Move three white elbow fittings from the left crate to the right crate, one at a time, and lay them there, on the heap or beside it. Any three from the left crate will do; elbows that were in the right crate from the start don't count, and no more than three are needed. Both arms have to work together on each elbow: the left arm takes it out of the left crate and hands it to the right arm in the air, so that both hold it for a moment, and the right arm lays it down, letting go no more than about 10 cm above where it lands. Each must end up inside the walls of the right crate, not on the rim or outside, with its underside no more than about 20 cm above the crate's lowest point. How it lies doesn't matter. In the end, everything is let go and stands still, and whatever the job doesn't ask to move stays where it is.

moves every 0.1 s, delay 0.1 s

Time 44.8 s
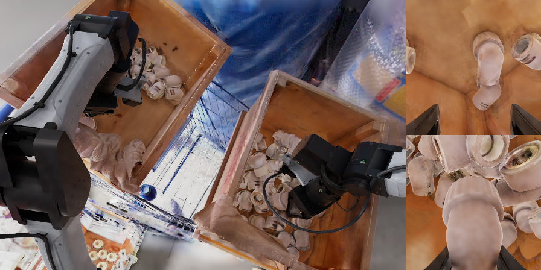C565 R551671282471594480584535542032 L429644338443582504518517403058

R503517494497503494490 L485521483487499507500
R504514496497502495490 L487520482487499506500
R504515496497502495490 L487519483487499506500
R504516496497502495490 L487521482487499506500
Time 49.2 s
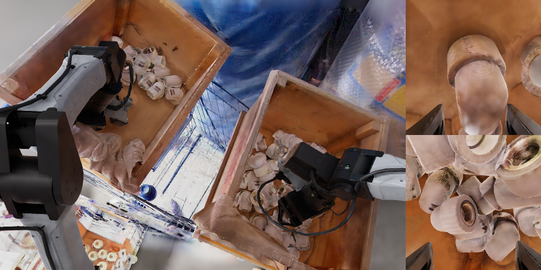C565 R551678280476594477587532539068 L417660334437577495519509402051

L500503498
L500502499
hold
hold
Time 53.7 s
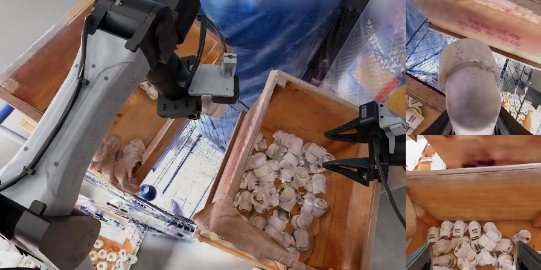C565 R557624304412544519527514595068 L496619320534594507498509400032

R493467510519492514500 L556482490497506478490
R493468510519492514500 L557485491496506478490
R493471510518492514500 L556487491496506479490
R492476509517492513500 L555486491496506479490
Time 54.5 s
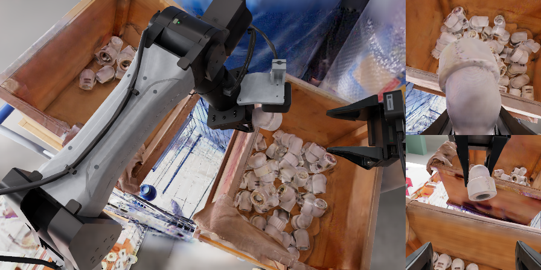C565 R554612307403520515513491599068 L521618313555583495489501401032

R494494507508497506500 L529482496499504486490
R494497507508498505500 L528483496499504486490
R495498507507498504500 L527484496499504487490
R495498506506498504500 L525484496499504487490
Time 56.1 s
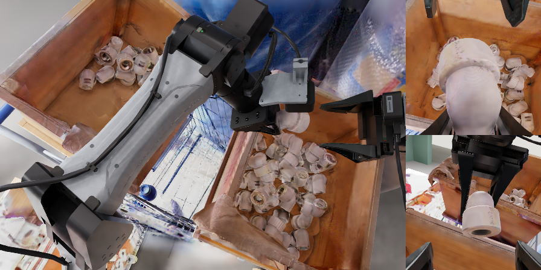C565 R550610309401510511509480598068 L532616311565575490485499401032

L504494498500501496490
L502497499
hold
L498500499
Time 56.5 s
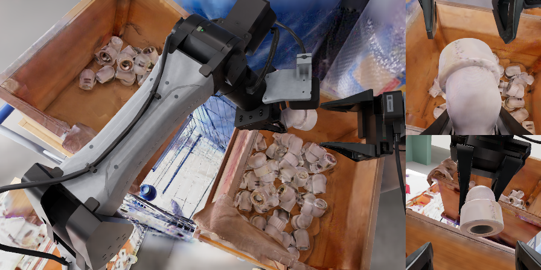C565 R550610309401509511509479597068 L534614311569572489484500401032

L498501499
L498501499
L498500499
L498498500
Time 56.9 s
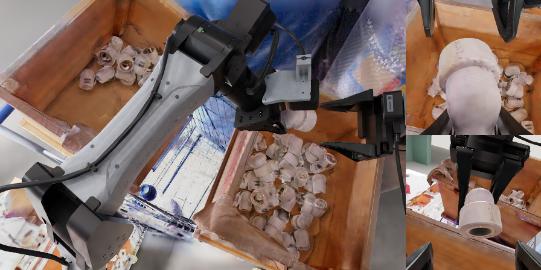C565 R550610309401509511509479597068 L534615311568572488484499401032

L499497500
L499497500
L499497500
R493499503 L499497500
R487497506499500499500 L499497500
R487496506 L499498500
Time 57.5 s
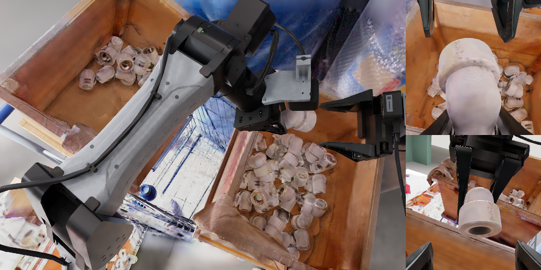C565 R550611309401509511509480598068 L534615311568572488484499401032

R485492506
R484491503
R483492503
R484494504
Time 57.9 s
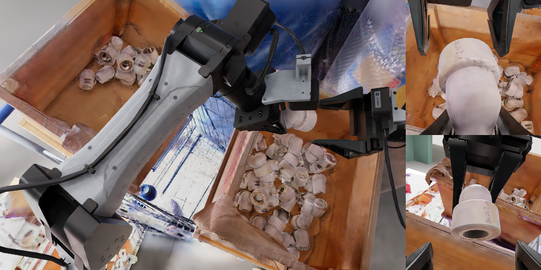C565 R547611310401510510508481598068 L534614311569572488484499401032

R486493504
R487492504
R487491504
R487491503
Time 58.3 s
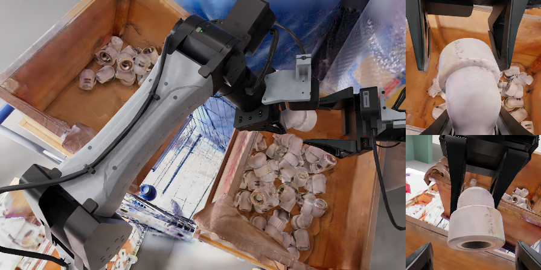C565 R544612311401511510508481598068 L534614311569572488484499401032

R489491503
R492491502
R494491502
R495491502
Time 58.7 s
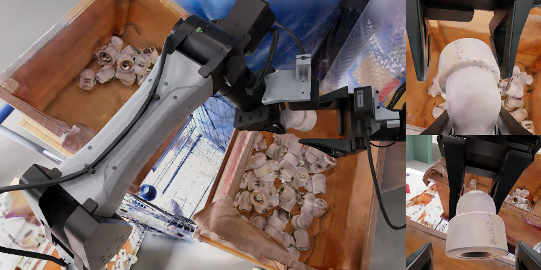C565 R542612311401511510508481598068 L534614311569572489484500401032

R495491502
R495491502
R496493501
R497497501
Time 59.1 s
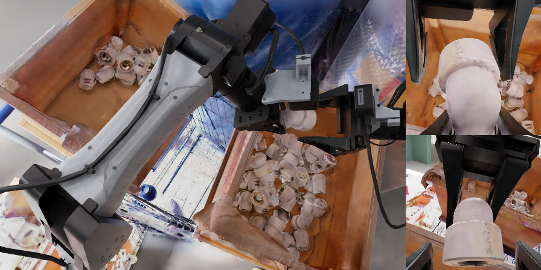C565 R541610312401510511509480598068 L534614311568572489484500401032

hold
hold
hold
hold
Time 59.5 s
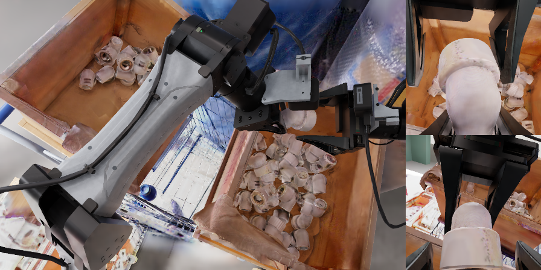C565 R541610312401510511509480598068 L534614311568572489484500401032

hold
R500499499500500499492
R500499500500500499492
R500499500500500500484
R501499499501500500484
R501499499501500500484
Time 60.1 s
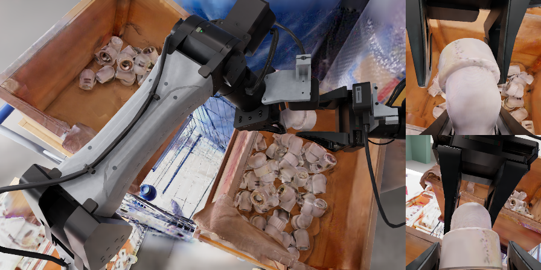C565 R540610312401511511509481598055 L534614311568572489484500401032

R501500499501500500484
R501499500501500500484
R501499500501500500492
R501499500501500500492
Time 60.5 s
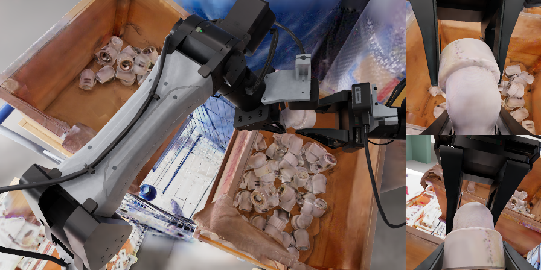C565 R540610312401511511509481598043 L534614311568572489484500401032

R501499500501500500492
hold
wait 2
L500500499500500500518
L500500499500500500518
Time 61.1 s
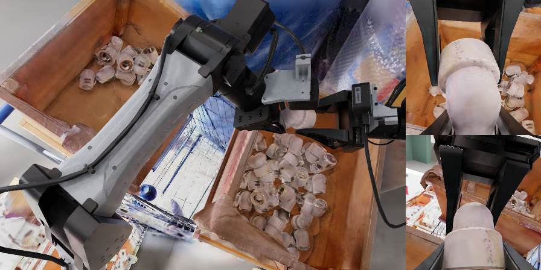C565 R540610312401511511509481598042 L534614311568572489484500401034

L500500499500500500513
R501498500
R501498500
R500497499
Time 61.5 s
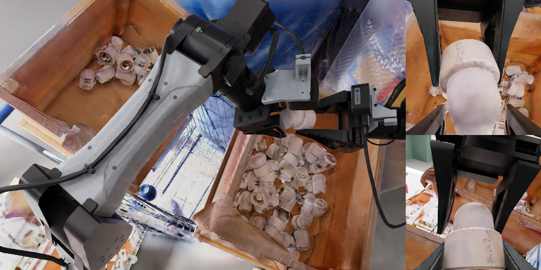C565 R540610312401512511508480598042 L534614311568572489484500401049

R500498499 L498498500
R500498499 L497497500
R501498500 L493493501
R501498500 L489489502
R503498499499501499490 L486484502501499499500
R506499499498502497490 L483481504501497499500
R511505497495504492490 L481481504501496499500
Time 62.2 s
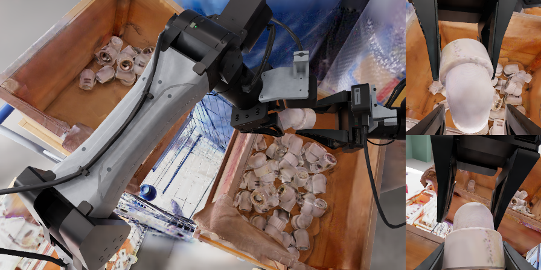C565 R540610312401512511508480598042 L531612311568572489485500401049

R515511497494505488490 L481480504502496498500
R518524496492507483490 L481481505502495498500
R520536497491508479490 L480483506502494498500
R521546497489508477490 L479488506501494499500
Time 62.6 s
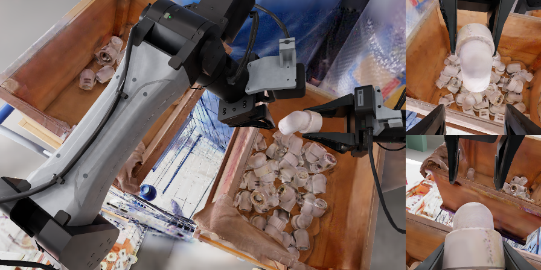C565 R544613310404523515512484598042 L526606312570571495490503401049

R522552495489508475490 L479493507500493500500
R522554494489508475490 L479497509500493500500
R522553493490507476490 L479499510500493500500
R517539494493505482490 L485500509500494500500
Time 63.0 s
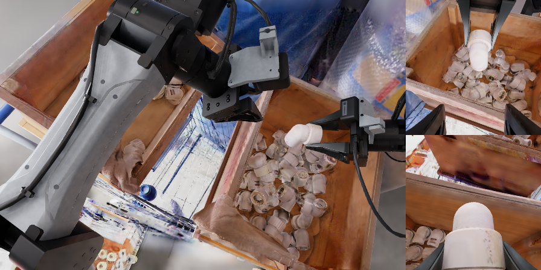C565 R550626310413545520518492598042 L519602313571570500496504400049

R516540492493504482490 L486499510501495500500
R517545490492504481490 L485499511501494500500
R514539491493503484490 L487500510501495500500
R516546491491504482490 L485499511501494500500
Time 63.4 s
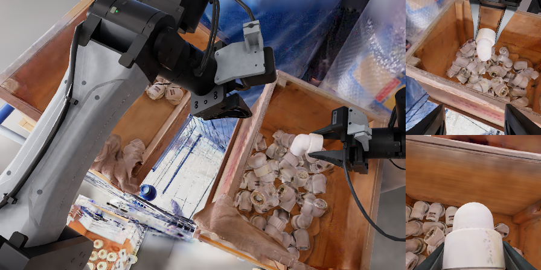C565 R554634309422559522522494597042 L515601315571570504501505400049

R517552491490505479490 L484499511501494500500
R515548491490503482490 L486500510501495500500
R517552490489504480490 L484501511501495500500
R518552491489504479490 L483500511502495500500
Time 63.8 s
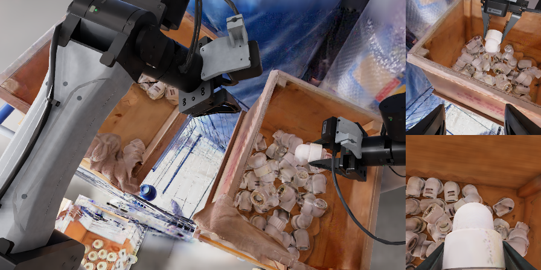C565 R558644307433571521526496596042 L510600316571570508505505400049

R515544491491503483490 L486501510501495500500
R516546491490504482490 L485500510502495500500
R517546491490505481490 L484499511502495500500
R515541491491504483490 L486500510502496500500
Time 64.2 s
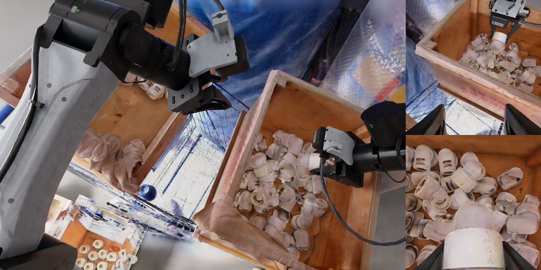C565 R562655306446582519529498596042 L506600318571569511510506401049

R514541491491504483490 L486500511502496500500
R512536493492504485490 L488501509502496500500
R509534495493504486490 L489501508502496500500
R506531496493503489490 L490501508502497500500
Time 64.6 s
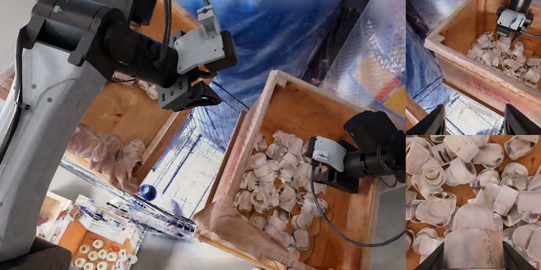C565 R566665304459590515532499595042 L502599320571569515514507401049

R504527496494502491490 L492501508502498500500
R502522497495501493490 L493501508
R500520497496501494490 L494502507501498500500
R499518497496501495490 L495502507
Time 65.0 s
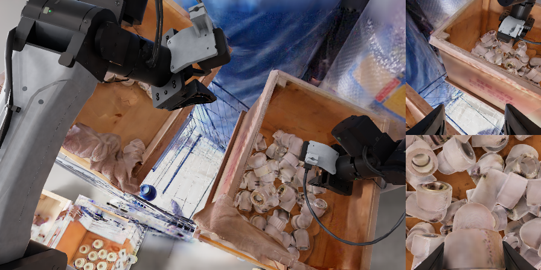C565 R567671304465593513533499594042 L500599320571569517516508402049

R500515497496501496490 L496502506
R499514498497501497490 L496501506
R498515499497500497490 L495501506
R497516499497500498490 L495501506501499500500
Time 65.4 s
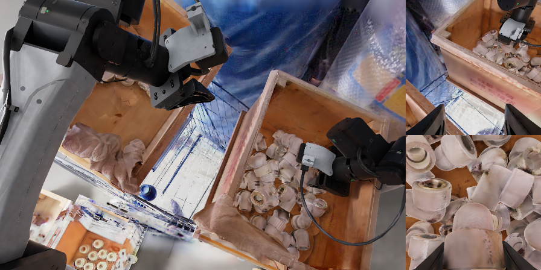C565 R566674304467594513534499594042 L499599321570569518517508402049

R497515498497500498490 L496501505
R498511497498500498490 L497501504
R498509497498500498490 L498501504
R499509497497500498490 L498502504
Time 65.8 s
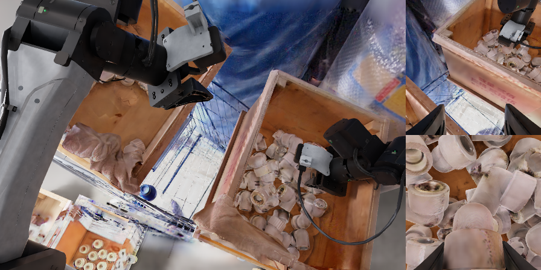C565 R566675304468594513533499594042 L499599321570569518518508402049

R501510497497501498490 L498502504
R501510497497501498490 L498502504
R501508497497501498490 L499501503
R500505497 L500501502
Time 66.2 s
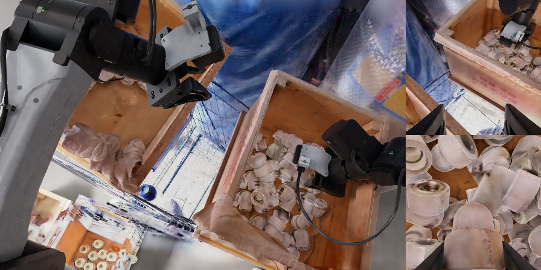C565 R566677304469594512534499594042 L498599322570569519518508402049

R500501498
R500501499
R500502499
hold
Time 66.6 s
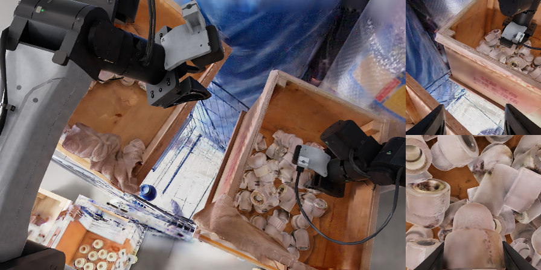C565 R566677304469594511534500594042 L498599322570568519518509402049

hold
hold
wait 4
R501501499500499500527 L500502501500499500540
R501501499500499500527 L500501501500499500540
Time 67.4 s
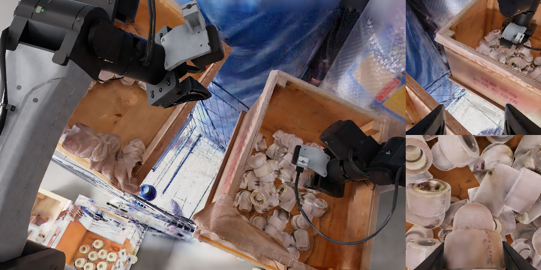C565 R566677304469595511534500594042 L498599322570568519518509402049

R501500499500500500517 L500502501500499500530
R500498500 L500500500500500500510
R500498500 L500500499500500500505
R500498500
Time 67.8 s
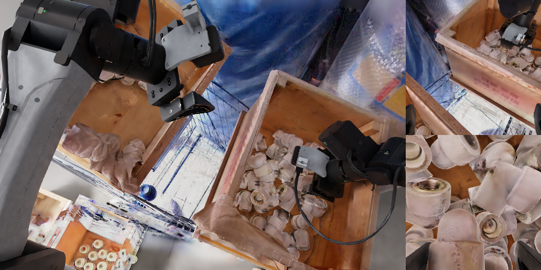C565 R566678304470595510534501594068 L498599322571568519518509402097

R500498500
R500498500
R502493499
R504488499
R508474497500500499500
R512461496499501498500
R512449495
R509443496
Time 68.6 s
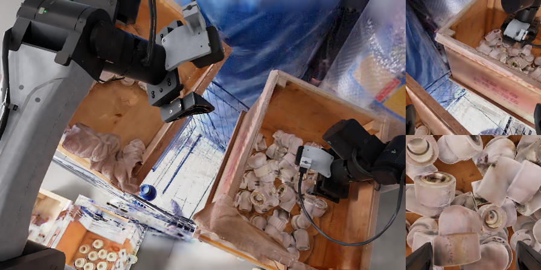C565 R567673302471595509534501594068 L498600322570568519518509402097

R510445493
R512449490
R513451488498500497500
R513453488
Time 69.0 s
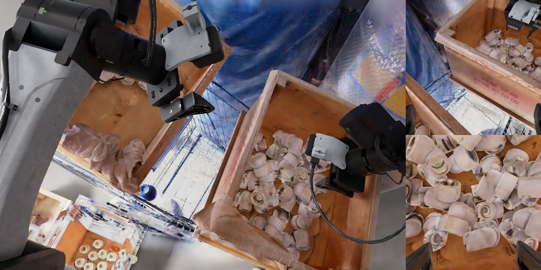C565 R567657302469594511534500594068 L498600322570568519518509402097

R512465490
R512469490499500498500
R511473490
R509471491
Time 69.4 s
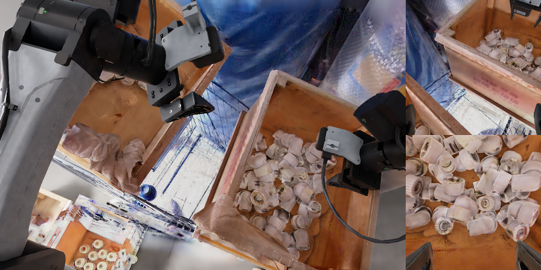C565 R569647300470595510534501594068 L498600322570568519518509402097

R507470493
R507473493
R507480494
R507483494500500500500
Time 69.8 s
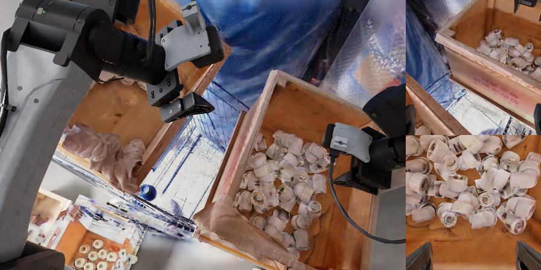C565 R569641299470595510534501594068 L498599322571568519518509402097

R506483495
R505481495
R504479496
R503478496
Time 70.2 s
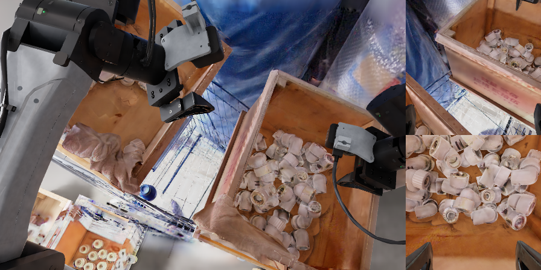C565 R570639299471595509534501594068 L498599322571568519518509402097

R504481495
R504485495
R504488495
R503489496
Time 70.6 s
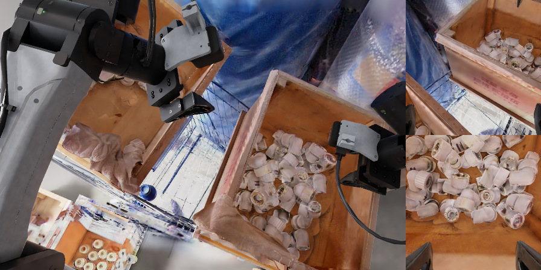C565 R570637298470595509534501594068 L498599322571568519518509402097

R503489497
R503489497
R502489498
R501492499
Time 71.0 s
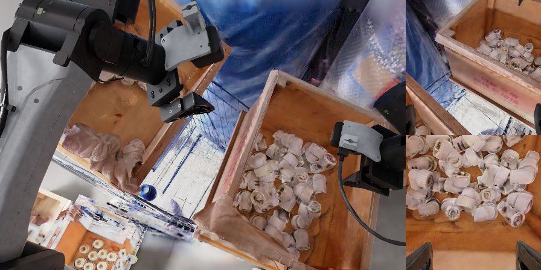C565 R571635298470595510534501594068 L498599322571568519518509402097

R501497500
hold
R501502500
R500502500
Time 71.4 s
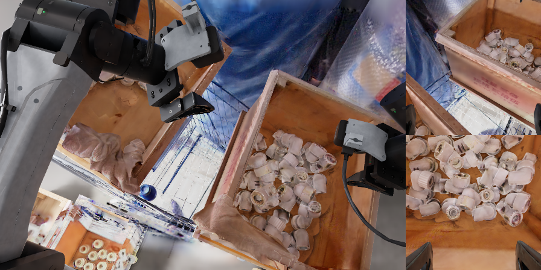C565 R571634297470595510534501594068 L498599322571568519518509402097

R500502500
R500502500
hold
R500502500
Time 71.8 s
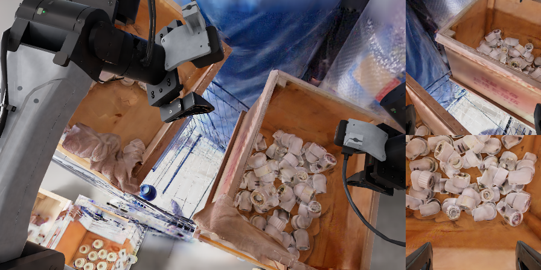C565 R571634297470595510534501594068 L498599322571568519518509402097

hold
hold
hold
hold
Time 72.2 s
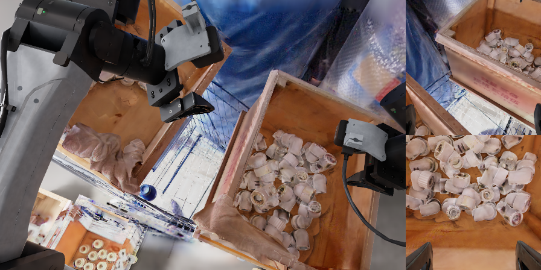C565 R571634297470595510534501594068 L498599322571568519518509402097

hold
hold
hold
hold
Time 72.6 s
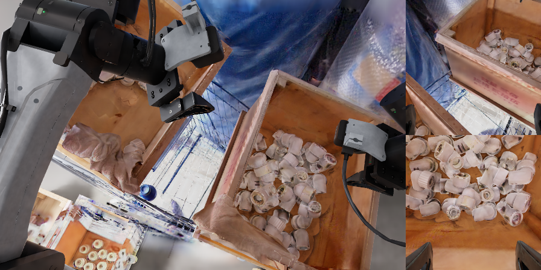C565 R571634297470595510534501594068 L498599322571568519518509402097

done
